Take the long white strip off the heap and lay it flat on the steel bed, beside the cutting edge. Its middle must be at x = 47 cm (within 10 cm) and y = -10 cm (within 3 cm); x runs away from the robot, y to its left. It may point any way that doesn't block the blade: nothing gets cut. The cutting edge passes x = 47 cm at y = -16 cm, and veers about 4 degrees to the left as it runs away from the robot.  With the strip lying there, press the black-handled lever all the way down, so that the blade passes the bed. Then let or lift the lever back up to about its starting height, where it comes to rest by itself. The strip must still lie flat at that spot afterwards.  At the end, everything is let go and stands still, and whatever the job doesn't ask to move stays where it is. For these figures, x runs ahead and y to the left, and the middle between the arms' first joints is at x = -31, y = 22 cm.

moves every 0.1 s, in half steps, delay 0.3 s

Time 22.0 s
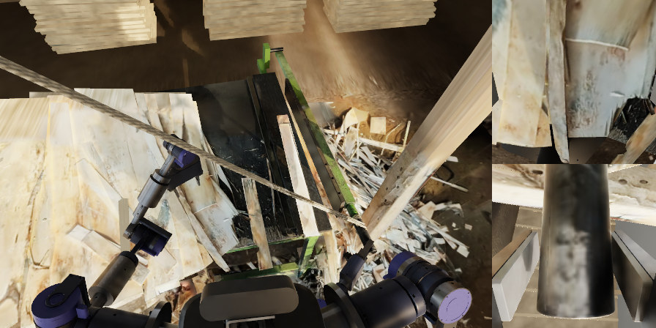C555 R610770348566489575479402505043e595751215 L433771408500600500583500556091e396747353

R504638498505524537500e509578577
R504648500503528536500e508582591
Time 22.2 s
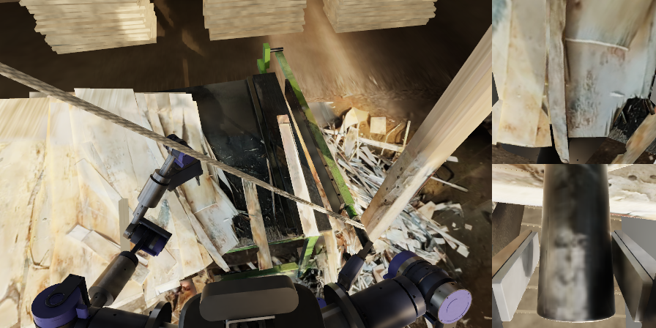C555 R610776348569493572486401504043e595755219 L433771408500600500583500556091e396747353

R502648500501532536500e507578601
R502638498499534530500e506570605
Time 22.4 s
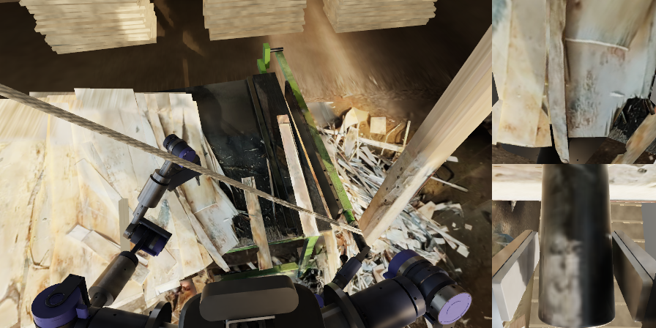C555 R611789348574502567500400503043e596762225 L433771408500600500583500556091e396747353

R504618496498532524500e505560601
R504594496498528518500e504546589
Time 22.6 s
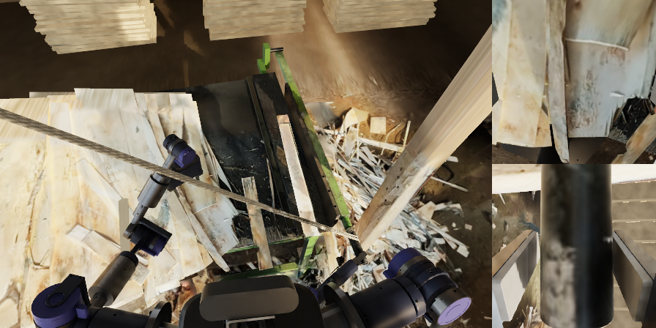C555 R612805347581512558513401501043e597770235 L433771408500600500583500556091e396747353

R502566500499524512500e499532572
R502536502499516508500e498518546
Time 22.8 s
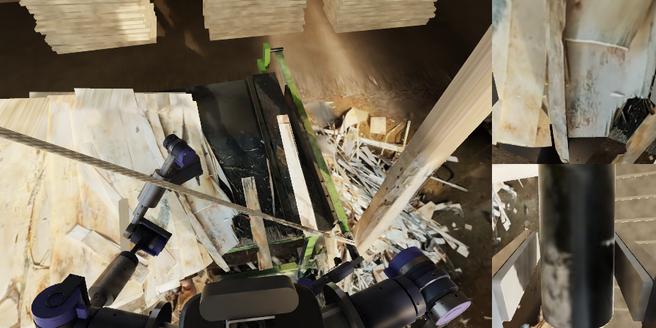C555 R612818347586520547523403499043e598777246 L433771408500600500583500556091e396747353

R498514500500506504500e500506518
R498506500
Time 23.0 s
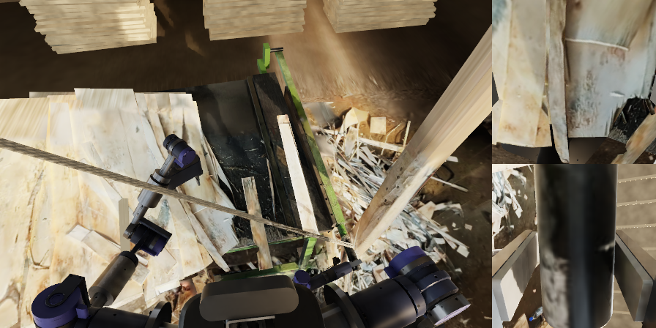C555 R613827347589525538528404497043e598781254 L433771408500600500583500556091e396747353

hold
hold
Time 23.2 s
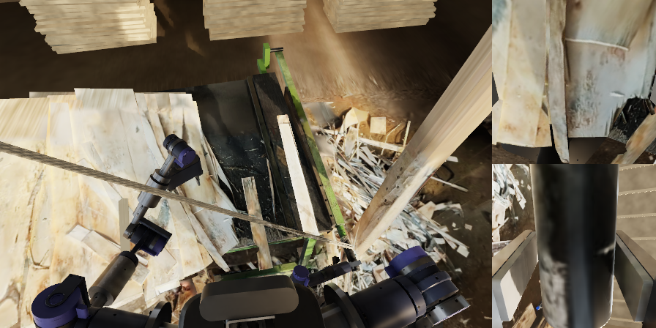C555 R613829347590527534530405496043e598783259 L433771408500600500583500556091e396747353

hold
hold
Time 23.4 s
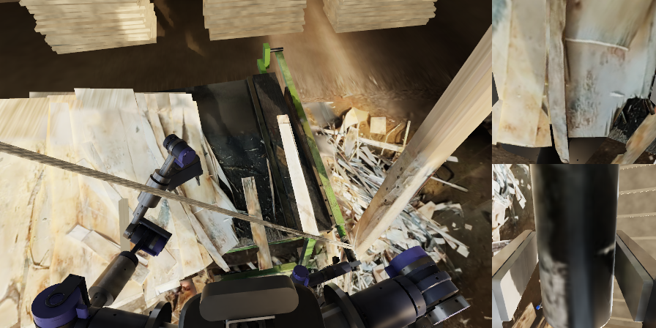C555 R613830347590527534530405497043e598783259 L433771408500600500583500556091e396747353

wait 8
R498498500502498500500e501496492
R496482500502490498500e501488470
R494458501503482494500e501476444
R494432501503474490500e499462422
R494408503503470484500e497448405
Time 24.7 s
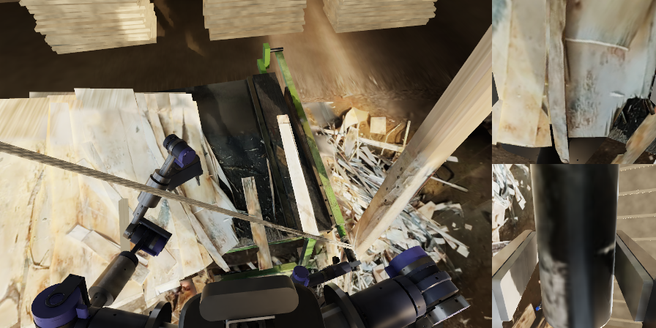C555 R613829347590526536529404497043e598782257 L433771408500600500583500556091e396747353

R494388501504468478500e495436399
R494372499501468472500e494426397
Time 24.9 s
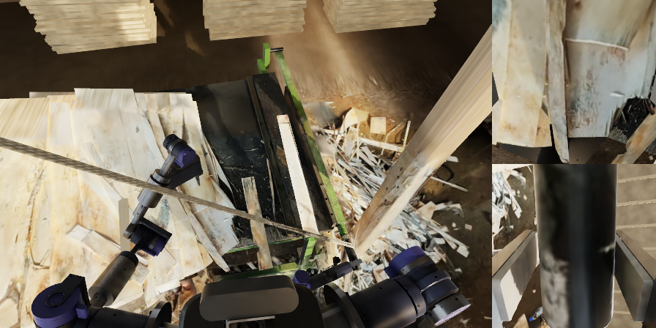C555 R613825347588524540527404497043e598781253 L433771408500600500583500556091e396747353

R496362498497468468500e491418401
R496362498497472466500e490414409
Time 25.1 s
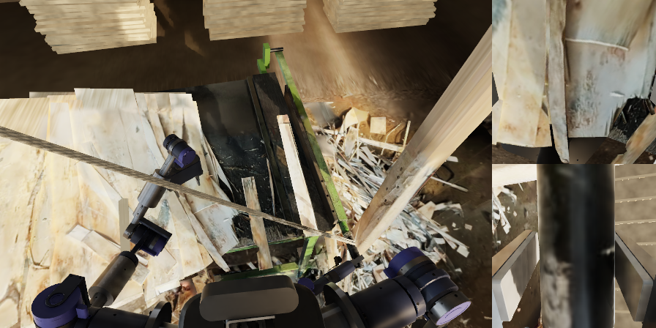C555 R612815348584518551522402499043e598776243 L433771408500600500583500556091e396747353

R496374498495476465500e487420424
R496394500493482467500e487428441
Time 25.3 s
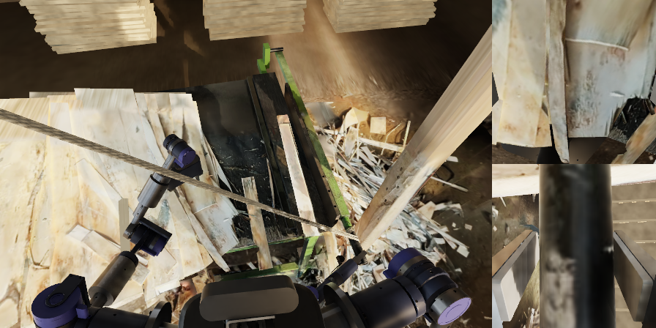C555 R611797348577507563508400501043e597766230 L433771408500600500583500556091e396747353

R496420500494486473500e490446459
R498452498495492486500e494466475
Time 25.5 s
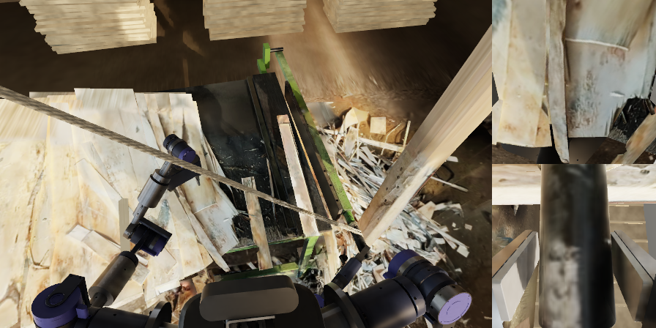C555 R610786348572500569499400502043e596759223 L433771408500600500583500556091e396747353

R500482498499498494500e497486490
hold
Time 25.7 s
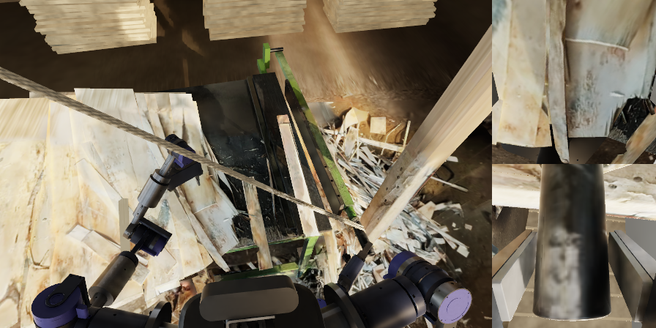C555 R610773348565493575484401504043e595751215 L433771408500600500583500556091e396747353

hold
hold
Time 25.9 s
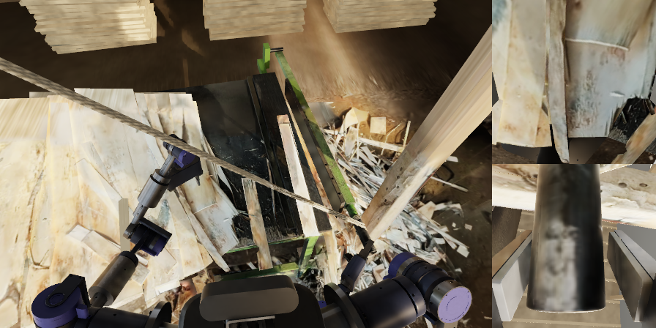C555 R610770348563491577480402505043e595748213 L433771408500600500583500556091e396747353

hold
R500500500500500500540
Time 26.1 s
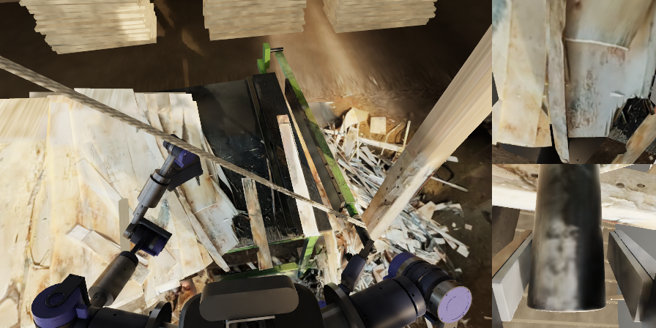C555 R610769348563490577479402505043e594747213 L433771408500600500583500556091e396747353

R500500500500500500540
R500500500500500500529
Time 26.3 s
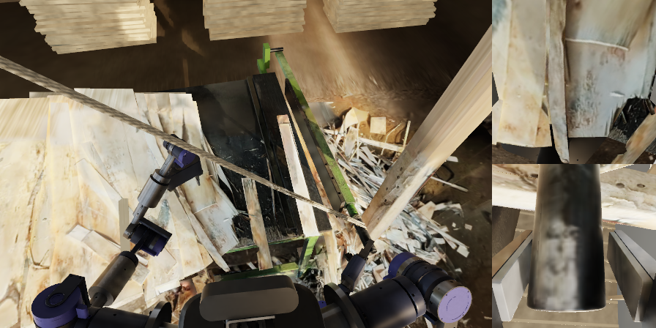C555 R610769348563490577479402505043e594747213 L433771408500600500583500556091e396747353

R500500500500500500508
hold
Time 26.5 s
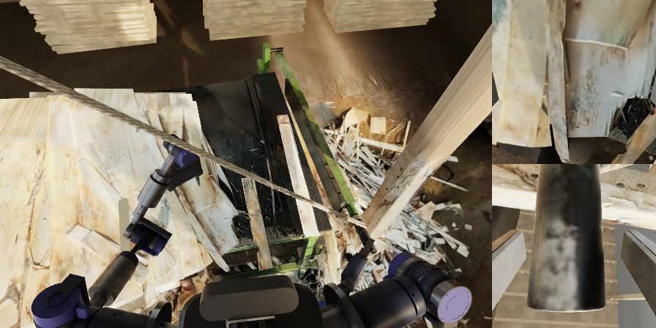C555 R610769348563490577479402505071e594747213 L433771408500600500583500556091e396747353

hold
hold
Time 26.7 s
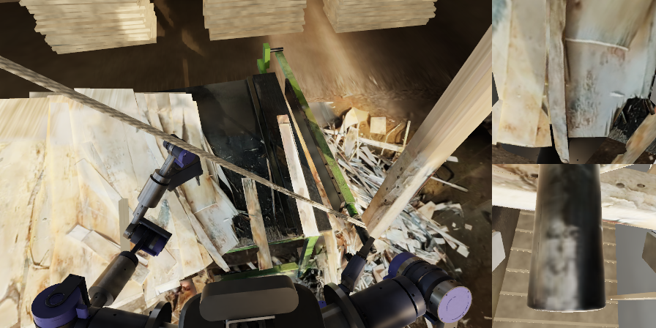C555 R610769348563490577479402505087e594747213 L433771408500600500583500556091e396747353

hold
hold
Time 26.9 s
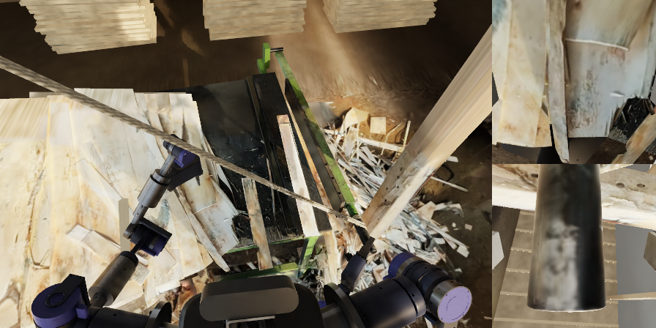C555 R610769348563490577479402505089e594747213 L433771408500600500583500556091e396747353

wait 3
R479504490e498502500
R433508466e498506504
R399506446e499512506
R416500454e501512506
R462498480e500506504
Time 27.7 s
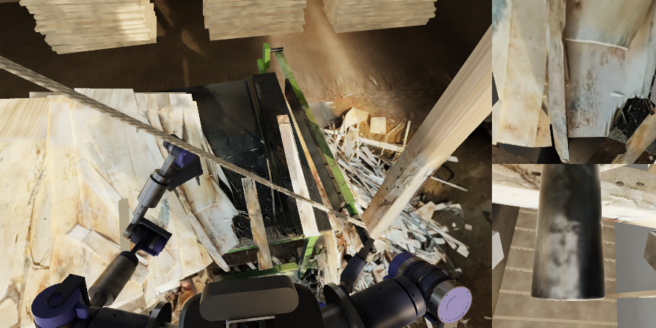C555 R609769347564490576478403505089e594748213 L433771408500600500583500556091e396747353

R492498497
hold
